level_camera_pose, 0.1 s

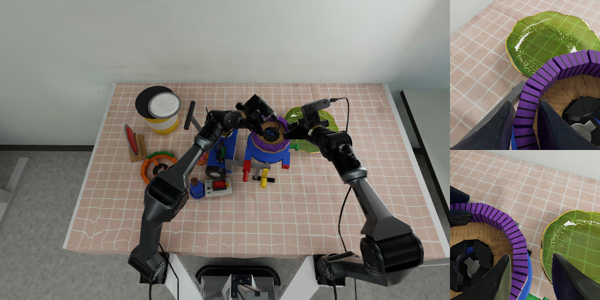R 223 692 463, -19 67 71, 95 -5 31, 33. L 118 726 512, 63 63 45, 55 3 -83, 19. Camera 947, -2 88 47, 100 2 0
R556673366481567571595495531033 L529681378563563545555503417019

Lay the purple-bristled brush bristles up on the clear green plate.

R556675365479572566595499531033 L529681378563563545555503417000
